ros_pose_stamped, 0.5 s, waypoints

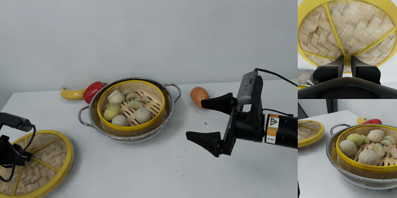R 315 -83 183, 43 87 -25, 89 -45 -1, 98. L 294 371 84, 40 -16 -90, 35 94 -1, 13. Camera 9 7 551, 72 5 -70, 1 -100 -7
right_pose: {position: {x: 0.3154, y: -0.0828, z: 0.1830}, orientation: {x: -0.674, y: -0.412, z: -0.520, w: 0.325}}
right_gripper: {position: 0.0982}
left_pose: {position: {x: 0.2942, y: 0.3709, z: 0.0843}, orientation: {x: 0.169, y: 0.960, z: -0.046, w: 0.217}}
left_gripper: {position: 0.0133}

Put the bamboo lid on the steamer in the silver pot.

right_gripper: {position: 0.0984}
left_pose: {position: {x: 0.2963, y: 0.3718, z: 0.1723}, orientation: {x: 0.170, y: 0.959, z: -0.045, w: 0.220}}
left_gripper: {position: 0.0000}
